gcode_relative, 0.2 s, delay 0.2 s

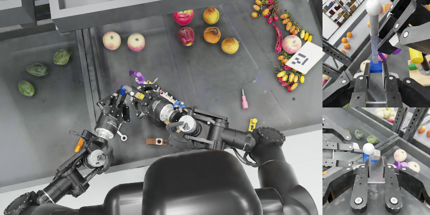R 400 104 303, 61 66 -43, 77 -62 13, 24. L 402 150 276, 88 -35 -32, -47 -66 -58, 22. Camera 95 30 1314, 23 -2 -97, -9 -100 0

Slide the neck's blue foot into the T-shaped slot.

T1 G91 G1 X2.1 Y2.6 Z-1.9 A0.0 B0.0 C0.0 S20.6
T2 G91 G1 X0.0 Y0.0 Z0.0 A0.0 B0.0 C0.0 S0.0
